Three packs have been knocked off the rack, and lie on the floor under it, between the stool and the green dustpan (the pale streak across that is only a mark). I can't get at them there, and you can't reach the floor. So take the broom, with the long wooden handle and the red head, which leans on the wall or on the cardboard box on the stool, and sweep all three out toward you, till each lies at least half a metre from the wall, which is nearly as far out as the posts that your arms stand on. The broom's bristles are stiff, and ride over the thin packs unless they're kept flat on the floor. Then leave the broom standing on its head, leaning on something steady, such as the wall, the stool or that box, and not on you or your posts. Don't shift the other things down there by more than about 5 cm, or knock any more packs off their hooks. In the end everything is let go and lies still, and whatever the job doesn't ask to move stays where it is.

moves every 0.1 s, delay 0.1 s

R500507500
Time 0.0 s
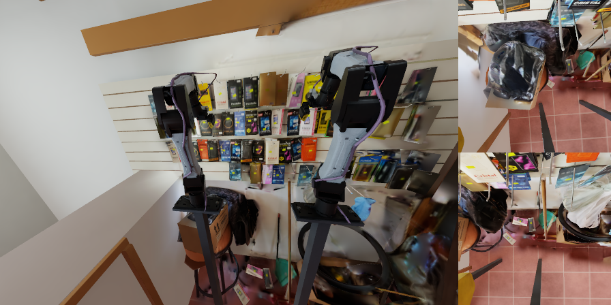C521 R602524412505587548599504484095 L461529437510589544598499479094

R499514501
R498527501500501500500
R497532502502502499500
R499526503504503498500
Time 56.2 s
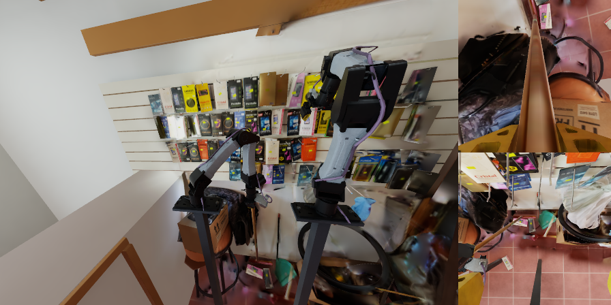C521 R602524412505587549599503484082 L525658416509597524458525413022

L500504509
L500503506
L502503504
L503502504
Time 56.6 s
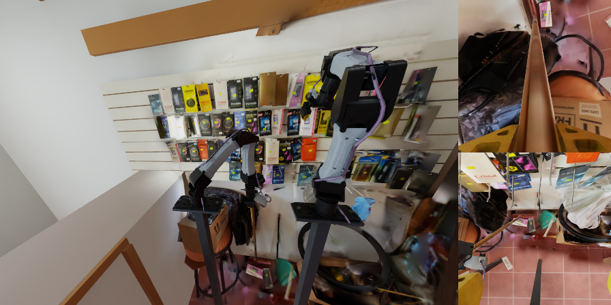C521 R602524412505587549599503484082 L524658418508597524458525413022

L503503504
L503502503
L502502503
L500500502
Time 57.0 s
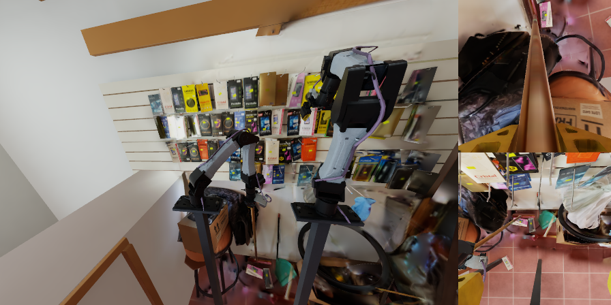C521 R602524412505587549599503484082 L525659418509597524457525413022

hold
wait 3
L498500501
hold
hold
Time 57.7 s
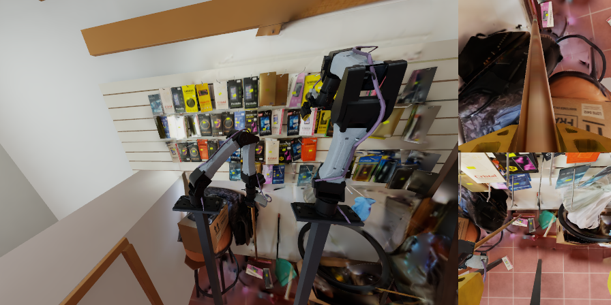C521 R602524412505587549599503484082 L525659419509597524457526413022

hold
hold
hold
hold
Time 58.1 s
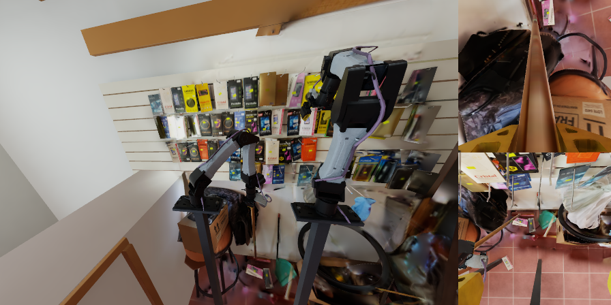C521 R602524412505587549599503484082 L525659419508596525457526413022

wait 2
L503504500
L506508502
L509515505
L511519507
L510520506
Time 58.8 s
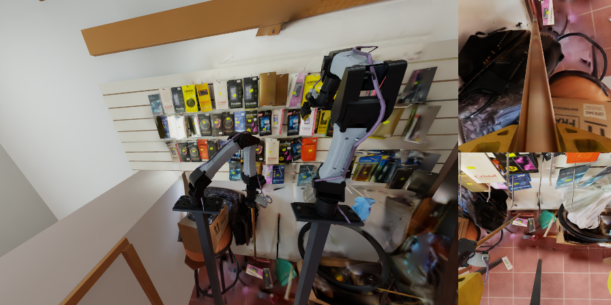C521 R602524412505587549599503484082 L526662420507597525457526413022

L509519505
L506516502
L504516501
L503514499
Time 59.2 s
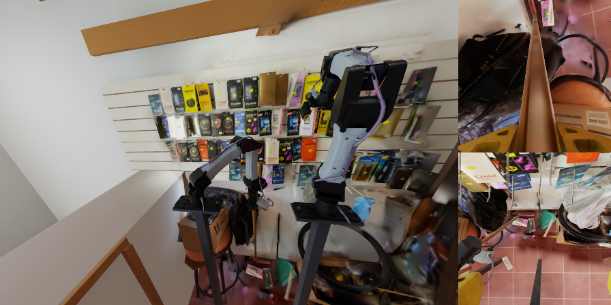C521 R602524412505587549599503484082 L528668421507597525457525413022

L503514499
L499517491499500499490
L495520482497500499490
L489524469495499500490
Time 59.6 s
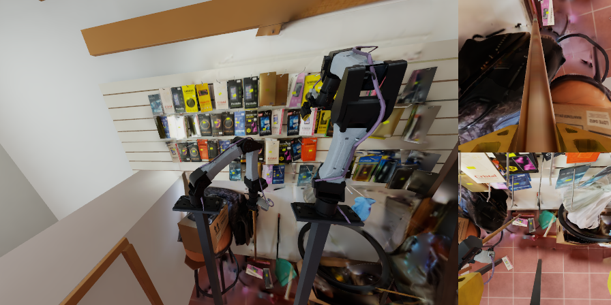C521 R602524412505587549599503484082 L528669421506597525457525413022

L483528458493498501490
L480528457492497501490
L475529452489498502490
L470530446486498503490
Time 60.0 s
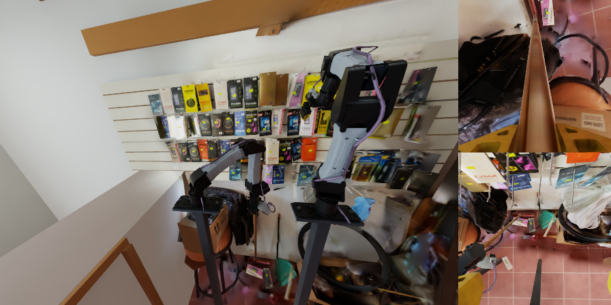C521 R602524412505587549599503484082 L528670415506596527456527414022

L469529447484499504490
L464528441481499505490
L460528435477499507490
L462526440477500508490
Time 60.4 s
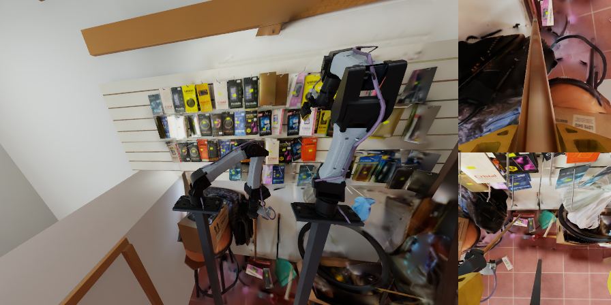C521 R602524412505587549599503484082 L526673408507596529459529414022

L462524439475501509490
L459521435475501509490
L458521437475502510490
L461519442475503510490
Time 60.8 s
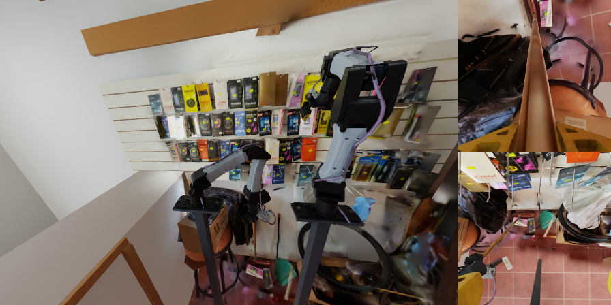C521 R602524412505587549599503484082 L525674404508595530461530413022

L460516437475503511490
L460515440475503511490
L457513432475504511490
L459512438475504511490
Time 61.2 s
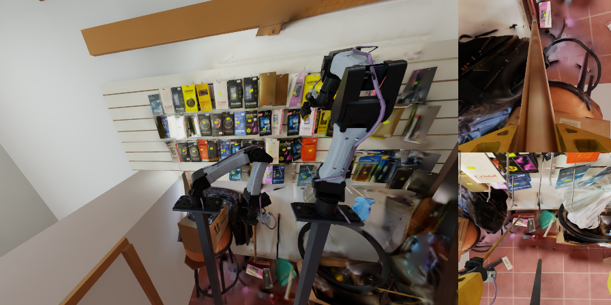C521 R602524412505587549599503484082 L524675400508595530462531413022

L456510435475504512490
L454509432475503513490
L455509437475502513490
L453507435474501513490
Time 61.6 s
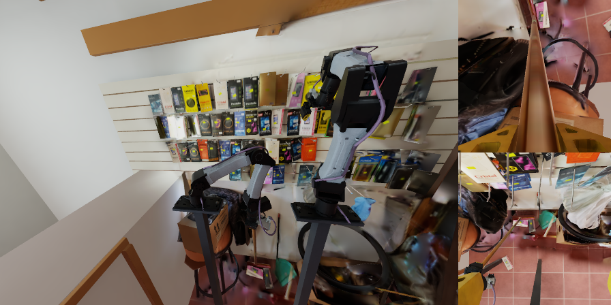C521 R602524412505587549599503484082 L522675393508595530459530414022

L451506435474500514490
L452506439474499514490
L451504437474499515490
L449503436474498515490
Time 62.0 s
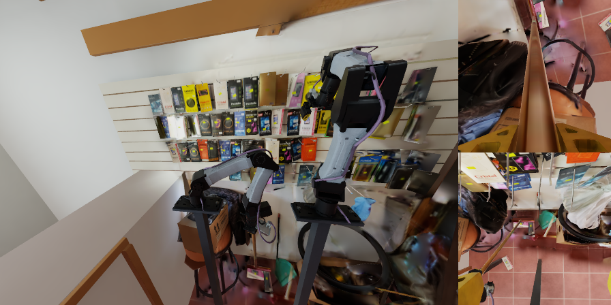C521 R602524412505587549599503484082 L520675387509595529458530415022

L450503440474498516490
L449502438474497516490
L449500438474497517490
L450501443474498517490
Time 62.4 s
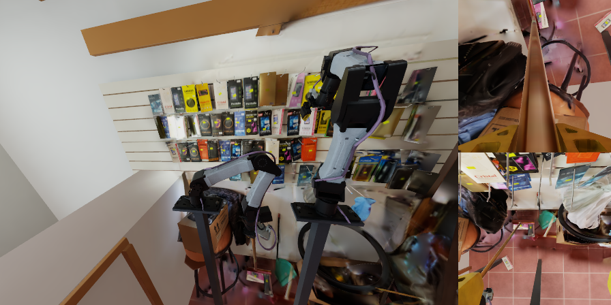C521 R602524412505587549599503484082 L518674380509595529458530414022

L448500441474498518490
L448499441474498519490
L449499445474499519490
L447499444475498520490
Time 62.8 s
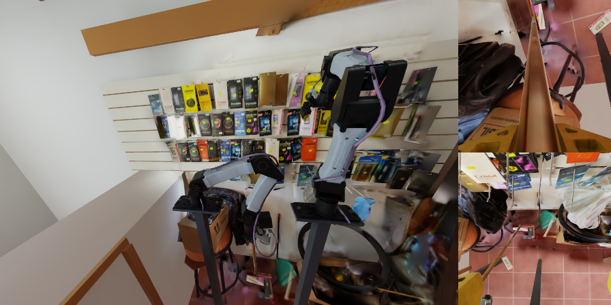C521 R602524412505587549599503484082 L516673373510596528459529414022

L446498444475498520490
L447499448475498520490
L446498447475497521490
L447497446475497522490
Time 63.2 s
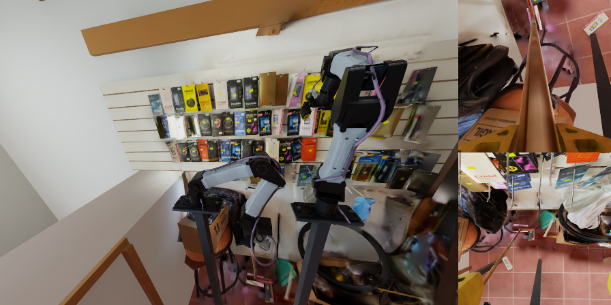C521 R602524412505587549599503484082 L514672367510596527458528414022

L445497442476497522490
L446497448476497522490
L445497449476497523490
L446496450477496523490
